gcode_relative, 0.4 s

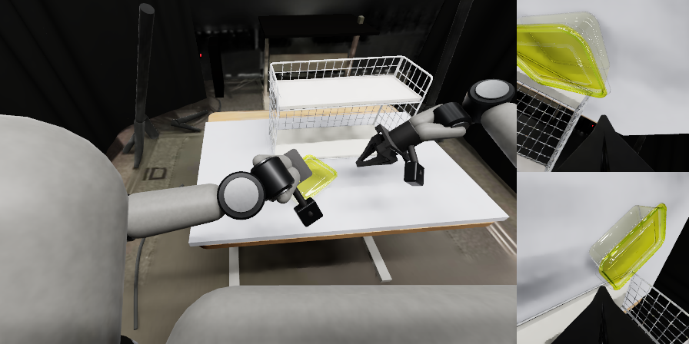R 482 -197 103, 9 62 -78, -18 78 60, 0. L 433 6 98, 61 -4 -79, -41 83 -36, 0. Base. Camera 64 58 500, 70 0 -72, 0 -100 0

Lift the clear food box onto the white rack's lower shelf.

M100 (base) 12.6 -14.6 1.4
